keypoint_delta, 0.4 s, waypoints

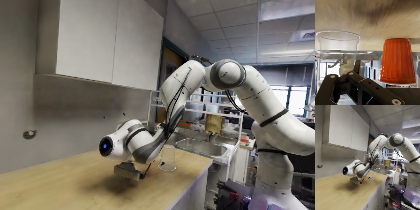R -36 324 812, 37 40 84, -91 0 41, 88. Camera 389, 0 5 100, 100 -9 0

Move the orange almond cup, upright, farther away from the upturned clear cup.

R456497544510504487507506501
